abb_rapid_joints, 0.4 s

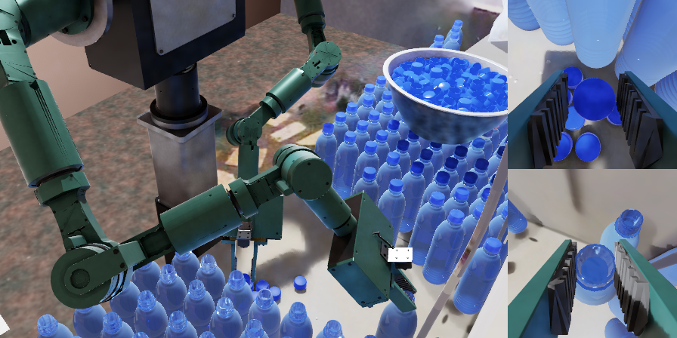R joints -47 65 47 -92 22 74 36, 618 -173 245, 62 22 -75, 35 -94 1, 24. L joints 40 111 16 -55 -17 45 -68, 310 -191 97, 36 -56 -74, -84 -54 0, 32. Torso joints 237. Base. Camera 697 -692 873, -46 64 -62, 81 58 0
T_ROB_R: MoveAbsJ [-47.3,65.3,47.3,-92.0,22.1,74.3,36.2], vmax, fine, tool0;
T_ROB_R: g_MoveTo 23.8;
T_ROB_L: MoveAbsJ [39.6,111.1,15.8,-54.5,-17.1,44.8,-68.0], vmax, fine, tool0;
T_ROB_L: g_MoveTo 31.6;
Set_torso [236.9];
Set_base [0.0,0.0,0.0];

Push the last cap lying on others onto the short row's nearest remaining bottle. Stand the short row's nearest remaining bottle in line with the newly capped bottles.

T_ROB_R: g_MoveTo 20.6;
T_ROB_L: MoveAbsJ [40.5,108.7,9.9,-60.4,-18.8,49.6,-63.9], vmax, fine, tool0;
T_ROB_L: g_MoveTo 28.5;
Set_base [-0.2,0.2,0.0];
